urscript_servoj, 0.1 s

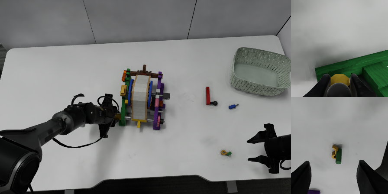R joints -34 84 -31 29 56 43, 183 -324 80, 10 43 -90, -99 13 -5, 50. L joints -22 104 -50 -26 17 -78, 330 124 51, 30 -29 -91, 92 -15 35, 20. Camera 14 11 861, 43 0 -90, -4 -100 -2
servoj([-0.5995, 1.4586, -0.5480, 0.5022, 0.9707, 0.7560]) # right
rq_move(129) # right
servoj([-0.3756, 1.8072, -0.8668, -0.4558, 0.3020, -1.3609]) # left
rq_move(204) # left

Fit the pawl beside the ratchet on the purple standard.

servoj([-0.6354, 1.4368, -0.5294, 0.5761, 1.0622, 0.7947]) # right
rq_move(128) # right
rq_move(255) # left
